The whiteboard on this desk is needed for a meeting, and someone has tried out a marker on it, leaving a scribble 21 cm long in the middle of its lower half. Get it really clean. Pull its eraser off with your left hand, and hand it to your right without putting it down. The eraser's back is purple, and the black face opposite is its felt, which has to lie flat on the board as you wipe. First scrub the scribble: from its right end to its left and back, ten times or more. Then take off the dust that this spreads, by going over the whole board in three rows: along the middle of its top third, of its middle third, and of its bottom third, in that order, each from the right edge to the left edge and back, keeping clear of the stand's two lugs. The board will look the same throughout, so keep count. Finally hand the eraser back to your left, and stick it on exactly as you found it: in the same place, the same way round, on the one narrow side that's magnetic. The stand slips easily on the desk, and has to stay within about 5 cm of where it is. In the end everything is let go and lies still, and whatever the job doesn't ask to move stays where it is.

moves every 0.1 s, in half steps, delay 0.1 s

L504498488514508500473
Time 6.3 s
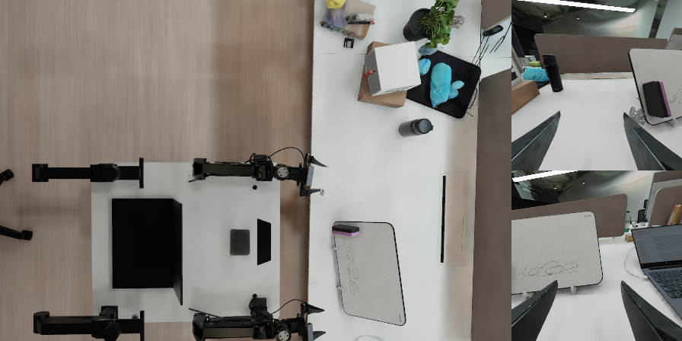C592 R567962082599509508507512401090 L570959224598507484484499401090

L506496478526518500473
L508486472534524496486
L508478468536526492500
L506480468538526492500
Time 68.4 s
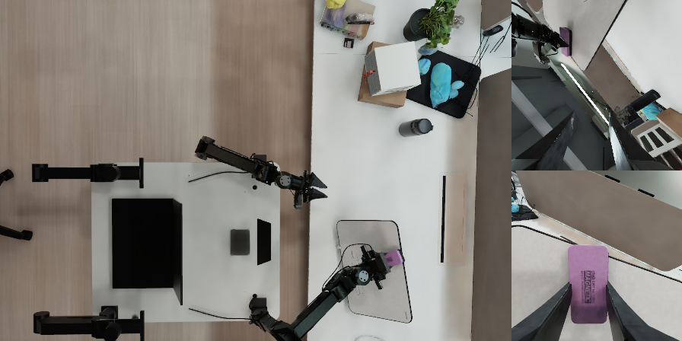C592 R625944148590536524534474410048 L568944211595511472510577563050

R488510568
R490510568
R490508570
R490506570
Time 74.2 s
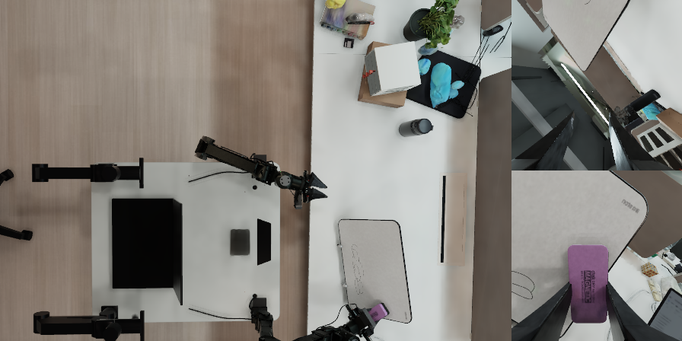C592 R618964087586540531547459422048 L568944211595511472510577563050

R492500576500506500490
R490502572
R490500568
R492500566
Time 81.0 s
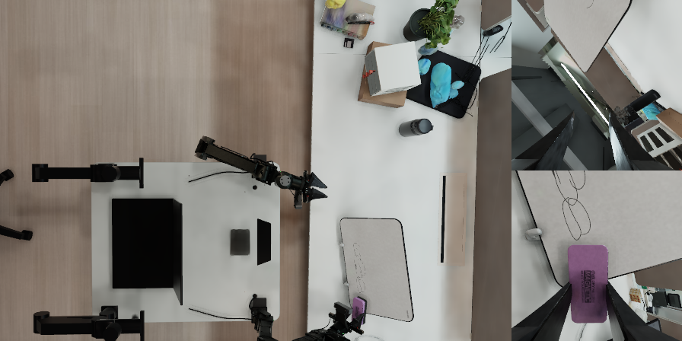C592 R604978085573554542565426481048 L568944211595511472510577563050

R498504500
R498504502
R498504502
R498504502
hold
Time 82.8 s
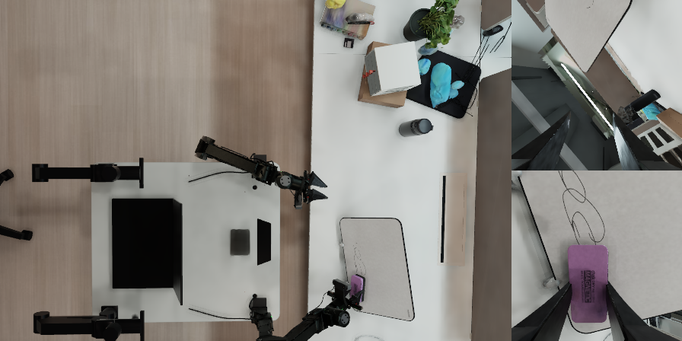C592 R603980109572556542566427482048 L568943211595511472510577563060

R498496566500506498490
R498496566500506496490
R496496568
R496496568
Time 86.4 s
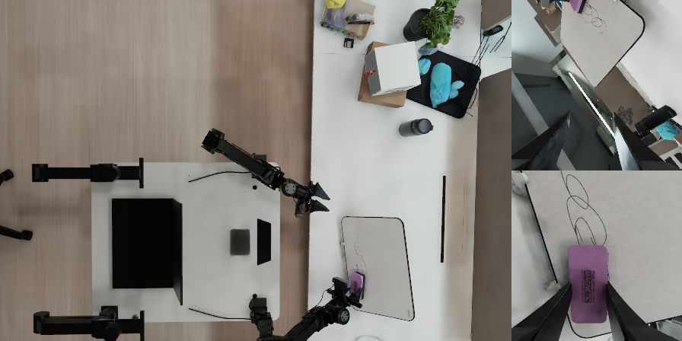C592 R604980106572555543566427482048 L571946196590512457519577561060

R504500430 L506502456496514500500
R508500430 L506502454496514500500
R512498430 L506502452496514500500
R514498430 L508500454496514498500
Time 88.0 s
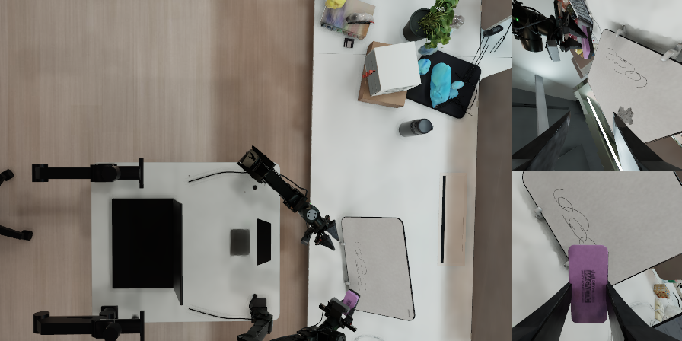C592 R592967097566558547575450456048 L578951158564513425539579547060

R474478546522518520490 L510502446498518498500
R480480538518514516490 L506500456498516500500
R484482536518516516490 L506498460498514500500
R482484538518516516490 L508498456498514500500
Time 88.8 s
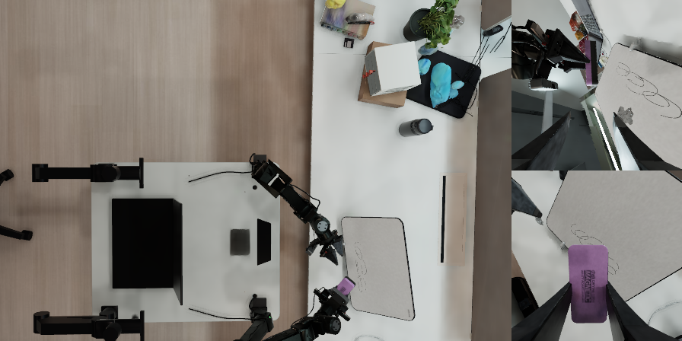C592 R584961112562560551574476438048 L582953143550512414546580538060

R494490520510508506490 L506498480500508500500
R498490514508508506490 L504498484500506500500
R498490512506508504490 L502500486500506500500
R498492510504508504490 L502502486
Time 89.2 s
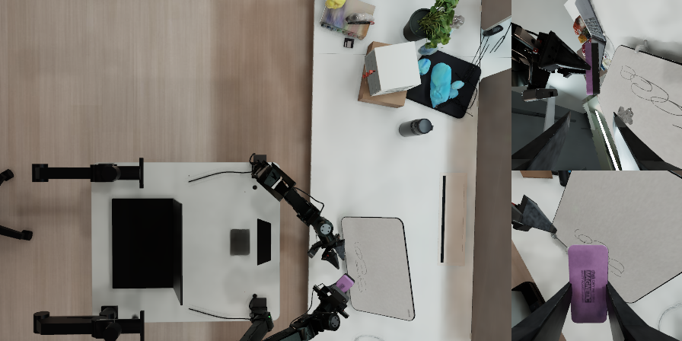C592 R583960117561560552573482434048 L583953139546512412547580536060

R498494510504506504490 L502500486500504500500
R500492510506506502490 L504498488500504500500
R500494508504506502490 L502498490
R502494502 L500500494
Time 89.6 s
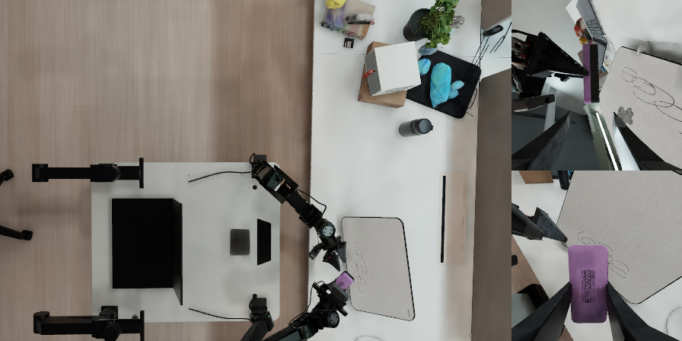C592 R582959119560560552572486432048 L584953137545512411548580535060

R504496498
R504498498
R504498498
R504498498
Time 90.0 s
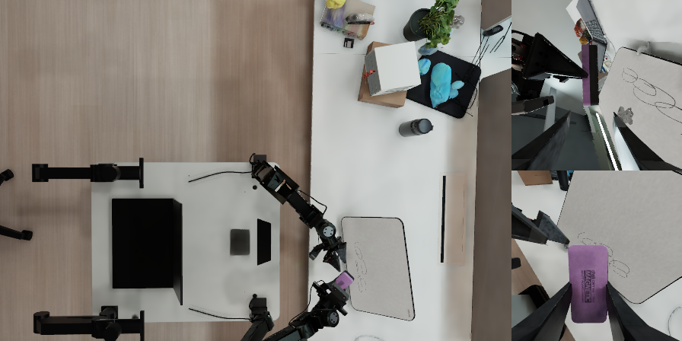C592 R582959119561560552572487432048 L584953137545512411548580535060

R504498498
hold
hold
hold
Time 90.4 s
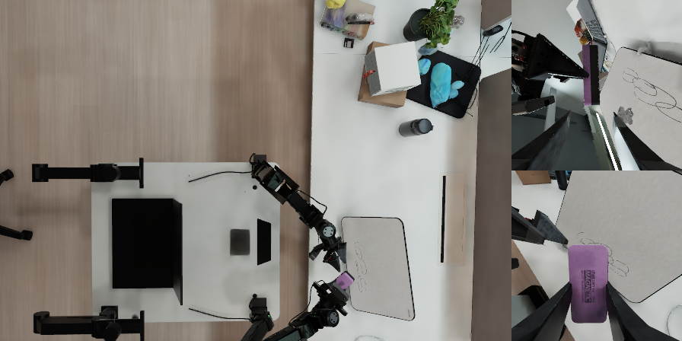C592 R582959119561560551571486431048 L584953137545512411548580535060

hold
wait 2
L510502478496502500500
L520506456494504502500
L522508448494502502500
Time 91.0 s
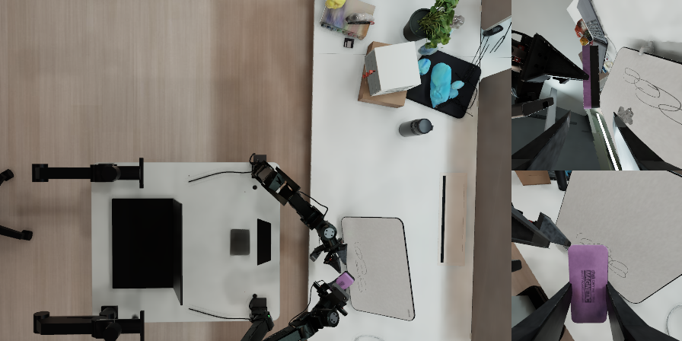C592 R582958119561560551571486431048 L585954134544512411548581534060

L522504450494502502500
L518500466
L514500482
L508498494498496502460
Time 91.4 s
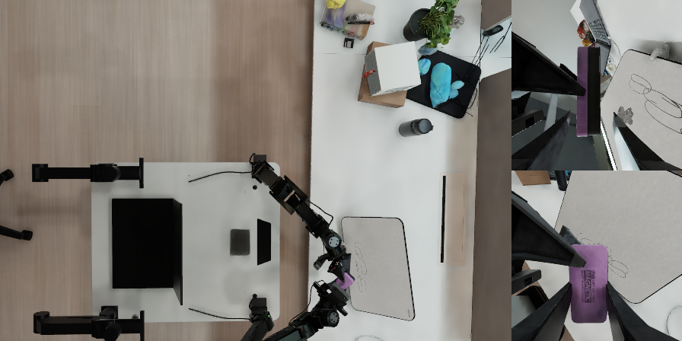C592 R582958119561560551571486431048 L588955126541510409549582531060

L506500498498496502460
L504502500498498502460
L504500502498498502474
L504500502500498502476
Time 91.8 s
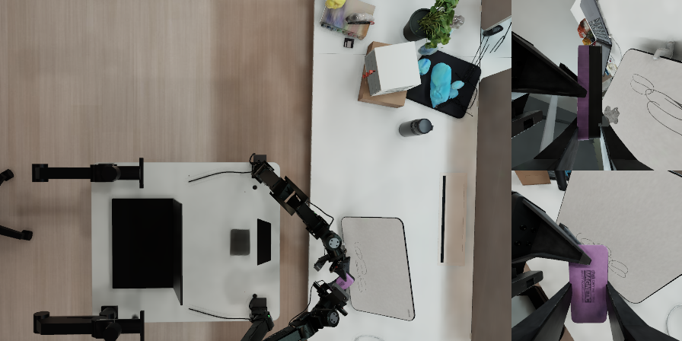C592 R582959119562560551571486431048 L588955125541510409548582531025

L504502502500496502477
L504502502500498502477
R500500500500500500525 L504502502
R500500500500500500525 L504502502
R500500500500500500520
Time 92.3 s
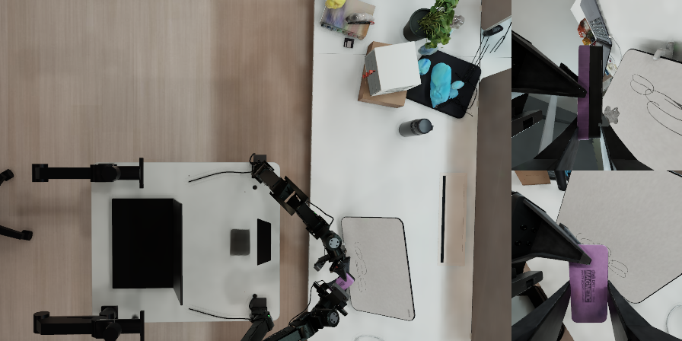C592 R582958119562560551571486431068 L589955125542510410547582531025

hold
hold
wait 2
R480482486
R462464470
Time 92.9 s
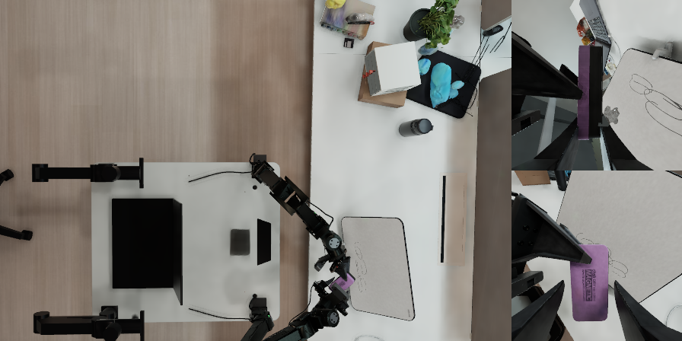C592 R581957118562560551571486431071 L589955125542510410547583531025

R460466470504506498500 L500500520514494502490
R468482476508512496500 L502500542528488508490
R474490476508518494500 L506500558538484510490
R480488474510520492500 L506508560540484510490
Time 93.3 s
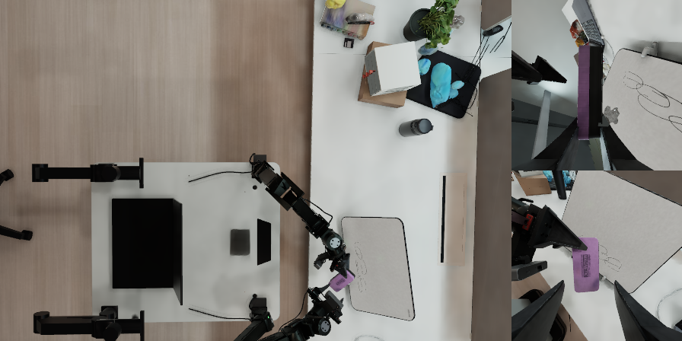C592 R575951113568554549565486426071 L589954131547523415542579545025

R484486472510520492500 L504514560542486512490
R484488472510520492500 L504514560542486512490
R486490470510522492500 L504512560542486512490
R488492466510522490500 L504512562542486512490
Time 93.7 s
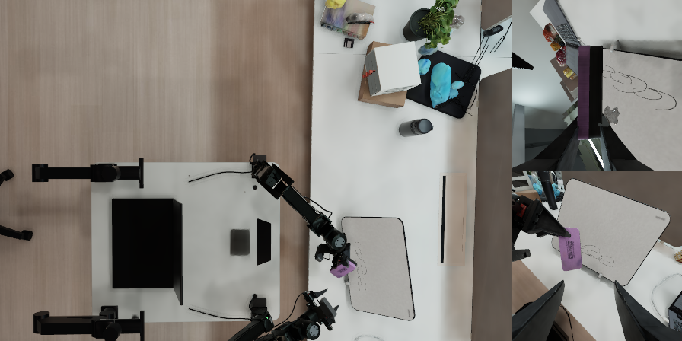C592 R572947109576547545556487418071 L590955140551544426533569564025

R490492464512522490500 L504514562542486512490
R492492464512522490500 L504514564542484512490
R494492464510522492500 L506514564542484512490
R494494462510520492500 L506514564542486514490
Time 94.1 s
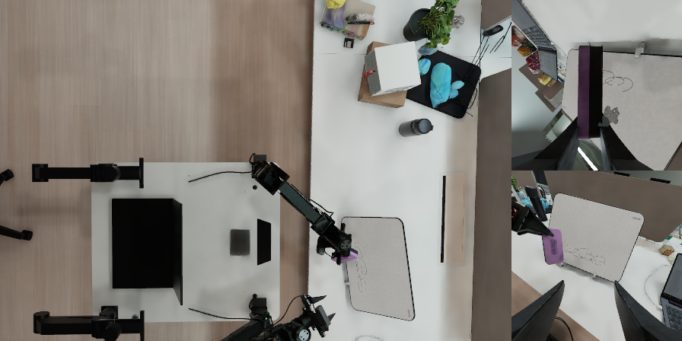C592 R569945103585538538544490411071 L592956151554564445521552583025

R496496460510520490500 L508518564542486514490
R496498462510520490500 L508522564542486514490
R498498462512522490500 L510522562542486514490
R500500460512522490500 L512522560542486514490
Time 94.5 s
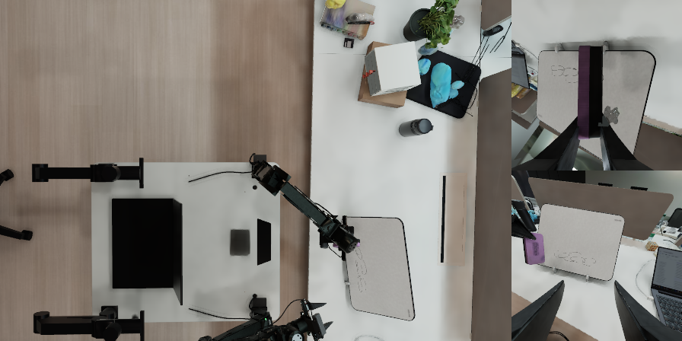C592 R568944096591529529532493405071 L595957162552579468509532594025

R502500474506514494500 L506518540528492510490
R502500478506512496500 L506518536526492508490
R500502476506512494500 L512516534526492508490
R500502474506514494500 L514518536528490508490
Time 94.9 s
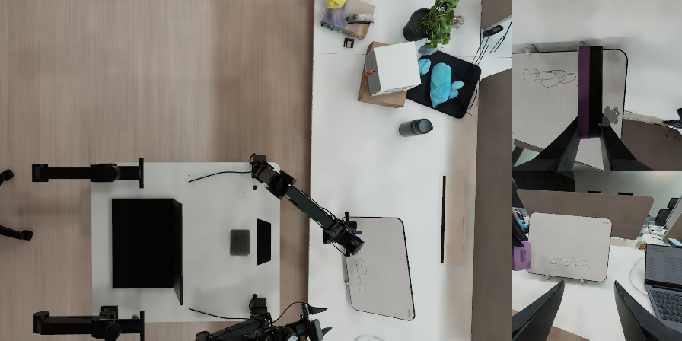C592 R568943090595523520521497402071 L598960169548587488501513599025

R502502486504508496500 L506514526520494506490
R504502486504508496500 L504512520516496504490
R502504486504508498500 L506512516516496504490
R502504486504508498500 L508514516516496506490
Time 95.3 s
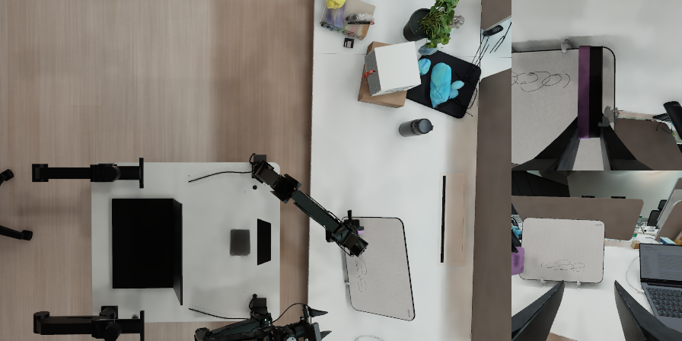C592 R568943088597520516517500401071 L600962172546589499497503600025

R502504486504506498500 L506514516516496506490
R502504486502506496500 L506510514516494504490
R502502488502506496500 L506510516516494504490
R502502492502506498500 L504510516512496504490
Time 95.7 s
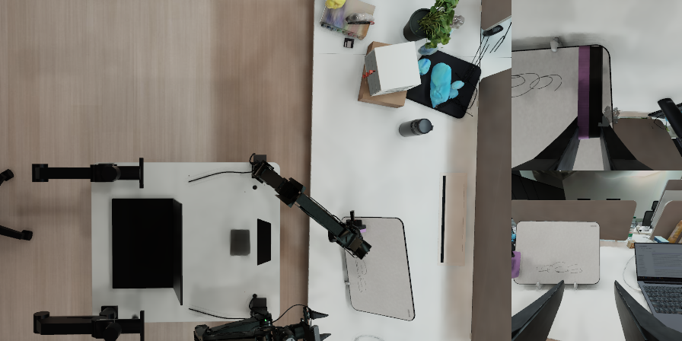C592 R568943085598517513513501401071 L603964174544589507494495600025

R502502494 L500506512508498504490
R500504496 L498502510506498502490
R500504498 L496502508
R502506498 L496502508
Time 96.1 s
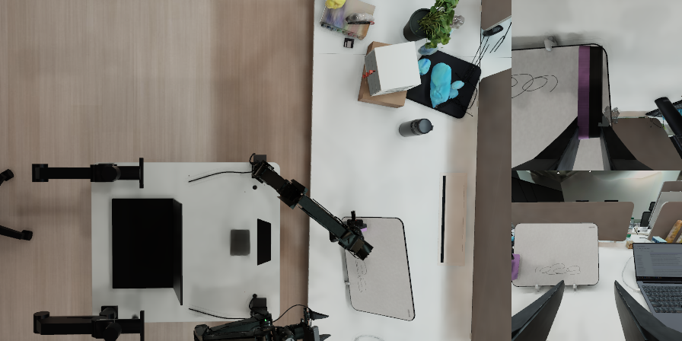C592 R568943085598517511511502401071 L603964174543590509494493600025

R502506496 L496504508
R502504498 L496502508
L498502506
L498502504
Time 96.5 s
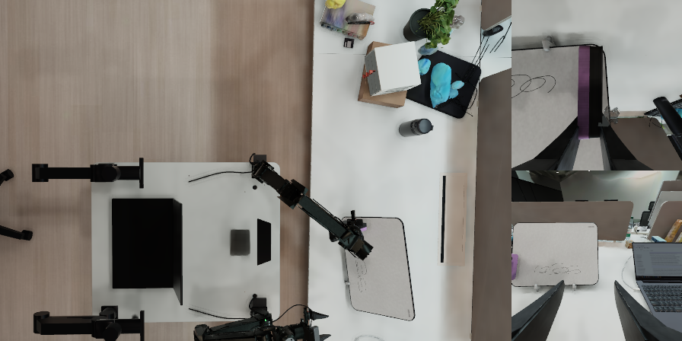C592 R568943085598517511511502401071 L603964175543590510493492599025

hold
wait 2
L506508500500500504490
L514516500500498506490
L514516500
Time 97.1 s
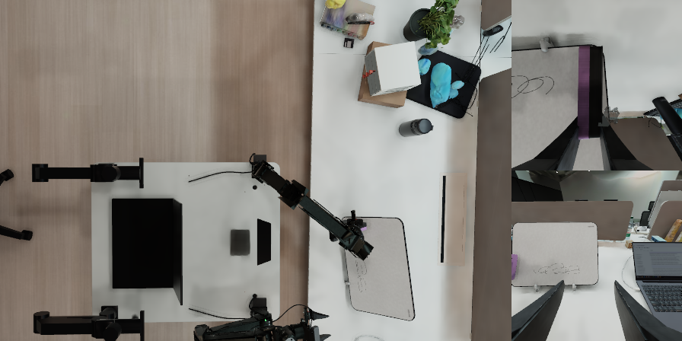C592 R568944085598517511511502401071 L604966175541590512492490599025

L510510498
L506502496498502500532
L502500494496502500532
L502500494496502500524
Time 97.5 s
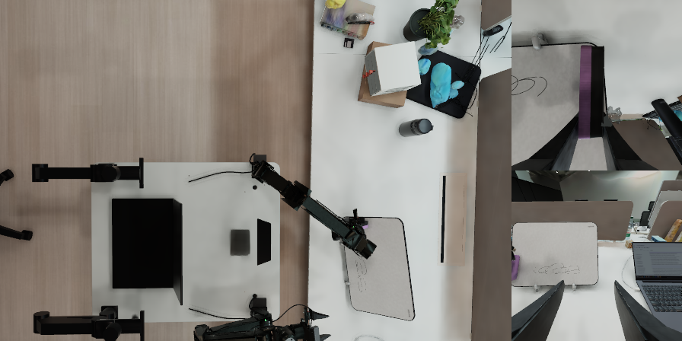C592 R568944085598517511511502401071 L605967176541590513491490599050

L500500494498502500505
L500500494
L500500496
L500500496
L490478494
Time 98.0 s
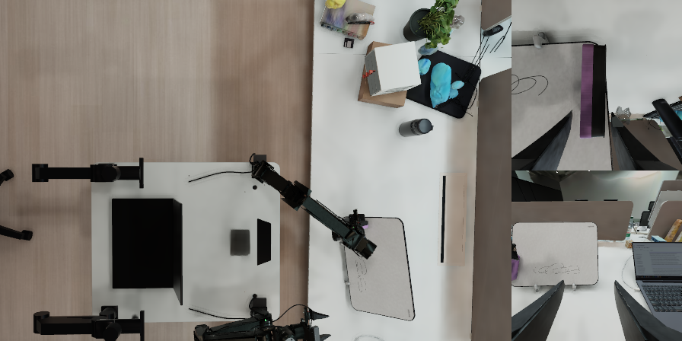C592 R568944085598517511511502401071 L606967176541591512491491599055

L478456494
L468438494
L464430496
L470440500
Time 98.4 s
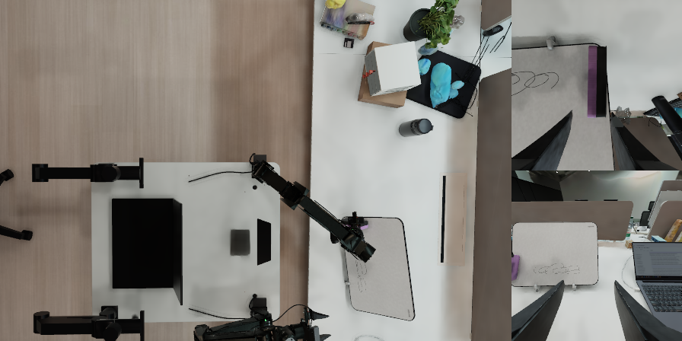C592 R568944085598517511511502401071 L602957173541591510493492599055

L474454504
L484476506
L492490506
L498496504
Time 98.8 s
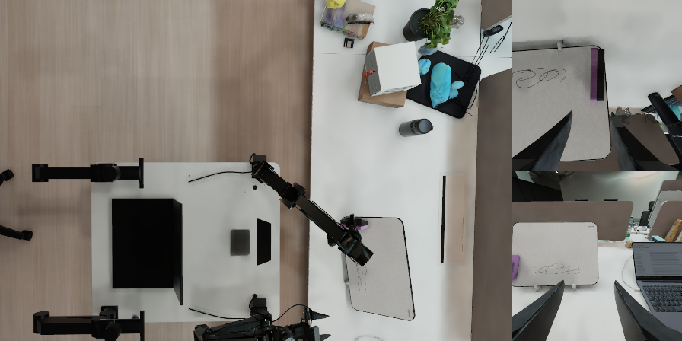C592 R568944085598517511511502401071 L599952173540591511493491599055

L498496504
L498496504
hold
hold
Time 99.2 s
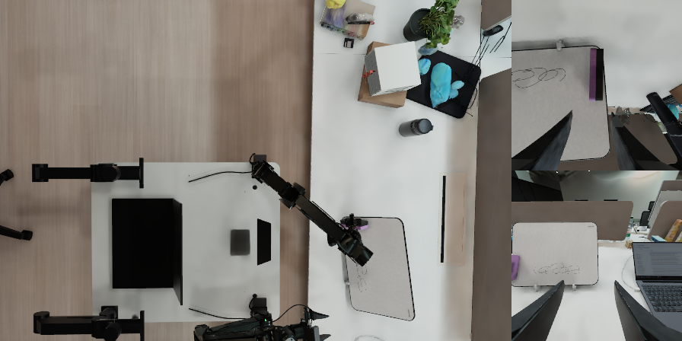C592 R568944085598517511511502401071 L598952174541591512492491599055

hold
hold
hold
hold
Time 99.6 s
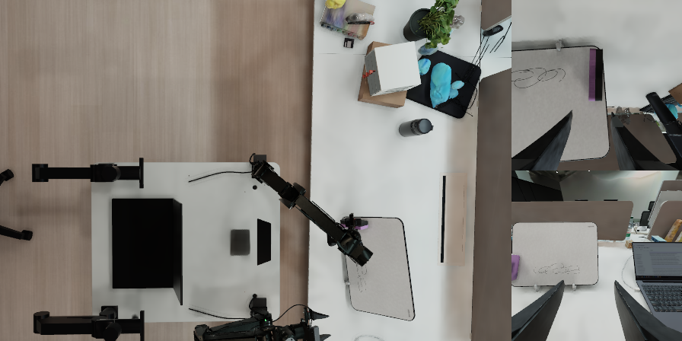C592 R568944085598517511511502401071 L598952174541591512492491599055

hold
hold
hold
hold
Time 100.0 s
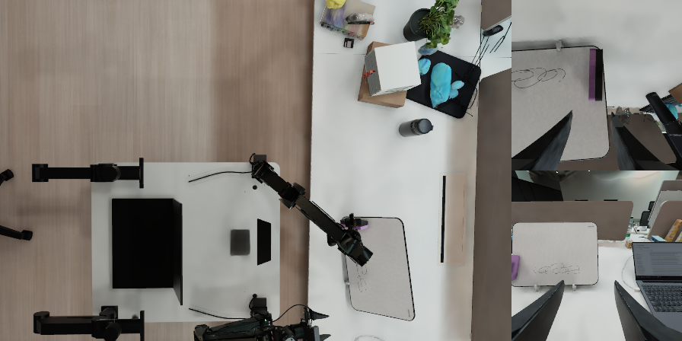C592 R568944085598517511511502401071 L598952174541591512492491599055

hold
hold
hold
hold
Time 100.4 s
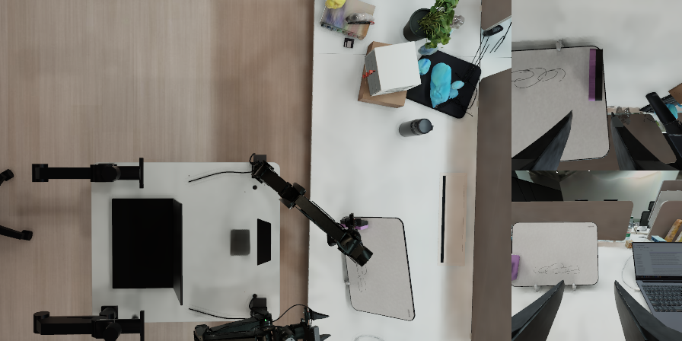C592 R568944085598517511511502401071 L598952174541591512492491599055

done
